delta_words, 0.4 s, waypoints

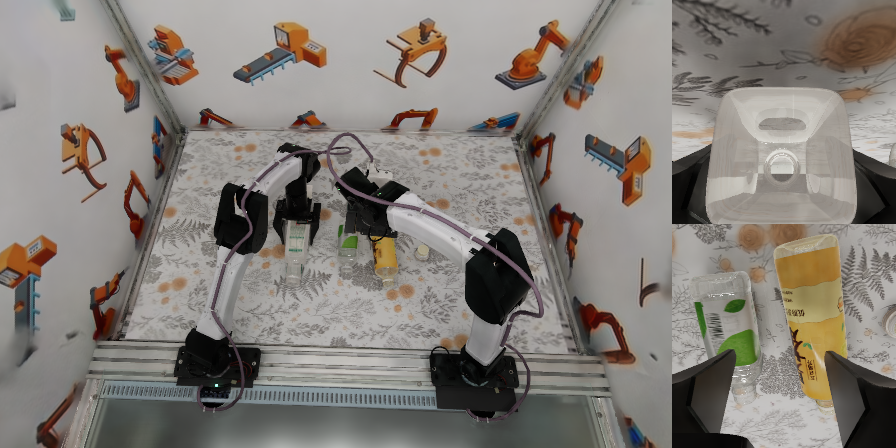R 81 832 453, 8 88 48, 99 -1 -14, 75. L -119 925 474, -2 94 -35, 100 1 -3, 74. Camera 942, -1 87 49, 100 1 0

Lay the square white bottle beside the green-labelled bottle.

R right 0 open 1 L right 2 up 68 away 3 tipaway 9 tipright 5 open 1
